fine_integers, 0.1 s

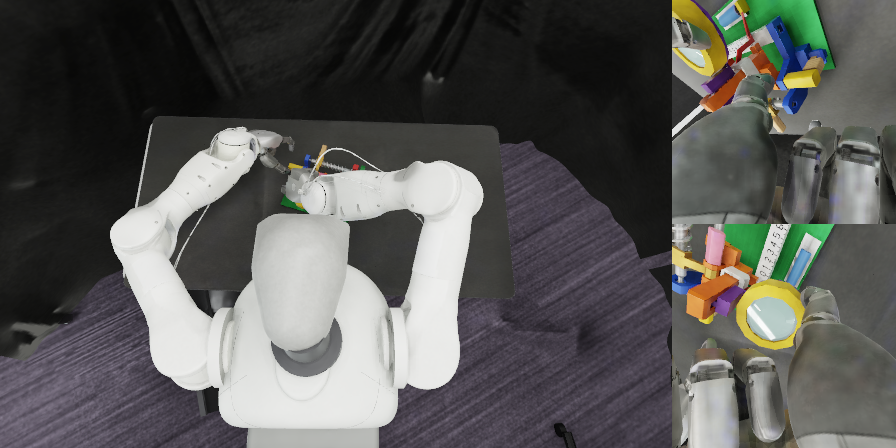R 430 20 132, 34 -21 -92, -56 -83 -2, 83, tips -51 -53 201, -48 -150 198, -17 -77 100, 3 -78 93, 23 -84 83. L 547 84 112, -16 -34 -93, 99 -11 -13, 65, tips -52 59 201, -51 136 201, -20 75 101, 1 77 96, 18 80 85. Camera -9 -42 1240, 30 -2 -95, -2 -100 1
43004,1951,13172,28434,-8771,6027,8285,-5137,-5325,20055,-4838,-14952,19759,-1723,-7734,9982,273,-7841,9319,2263,-8373,8338,54676,8396,11181,21708,19925,-5294,6518,-5243,5907,20117,-5140,13559,20119,-1966,7496,10055,76,7703,9564,1808,8029,8539

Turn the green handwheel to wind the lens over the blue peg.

42718,2063,14471,28437,-8769,6006,8468,-5113,-5381,20061,-4814,-14891,19770,-1723,-7734,9981,272,-7841,9318,2263,-8373,8338,54670,8401,11174,21729,19906,-5294,6761,-5225,5959,20115,-5140,13559,20119,-1965,7493,10058,82,7694,9573,1801,8042,8529
